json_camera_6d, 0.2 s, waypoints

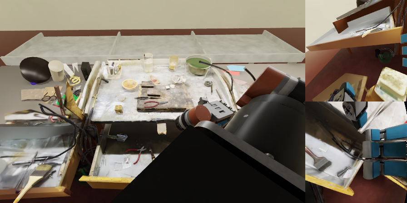R 311 99 821, -12 71 70, -99 -14 -2, 0, tips -99 -72 131, -84 -88 119, -50 -86 89, -26 -102 85. L -572 662 510, -81 -2 59, 50 -56 66, 144, tips -104 36 147, -157 205 127, -127 221 126, -94 234 127. Base. Head -44 45. Camera 673, -1 -72 -70
{"right": {"position": [0.311, 0.099, 0.821], "rotation": [-0.083, 0.695, -0.714, -0.990, -0.140, -0.022], "gripper": 0.000, "thumb": [-0.099, -0.072, 0.131], "index": [-0.084, -0.088, 0.119], "middle": [-0.050, -0.086, 0.089], "ring": [-0.026, -0.102, 0.085]}, "left": {"position": [-0.572, 0.662, 0.510], "rotation": [-0.319, -0.829, -0.460, 0.497, -0.560, 0.663], "gripper": 0.144, "thumb": [-0.104, 0.036, 0.147], "index": [-0.157, 0.205, 0.127], "middle": [-0.127, 0.221, 0.126], "ring": [-0.094, 0.234, 0.127]}, "base": [0.000, 0.000, 0.000], "head": [-0.772, 0.787]}

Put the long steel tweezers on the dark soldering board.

{"right": {"position": [0.271, 0.078, 0.829], "rotation": [0.013, 0.694, -0.720, -0.994, -0.071, -0.087], "gripper": 0.000, "thumb": [-0.099, -0.071, 0.132], "index": [-0.085, -0.089, 0.119], "middle": [-0.050, -0.086, 0.089], "ring": [-0.026, -0.102, 0.085]}, "left": {"position": [-0.572, 0.662, 0.510], "rotation": [-0.321, -0.828, -0.460, 0.496, -0.560, 0.663], "gripper": 0.144, "thumb": [-0.104, 0.036, 0.147], "index": [-0.157, 0.205, 0.127], "middle": [-0.127, 0.221, 0.126], "ring": [-0.094, 0.234, 0.127]}, "base": [0.000, 0.000, 0.000], "head": [-0.771, 0.785]}
